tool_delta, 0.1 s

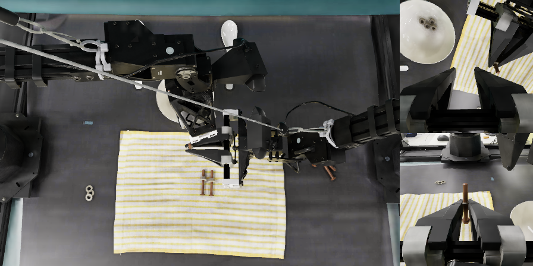R -19 695 166, -99 12 2, 2 1 100, 4. L -22 631 220, 1 100 -1, 32 -1 -95, 22. Camera 797, -1 96 27, 100 1 0

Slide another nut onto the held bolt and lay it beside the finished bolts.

R500500500500500500496 L511471510500500477499
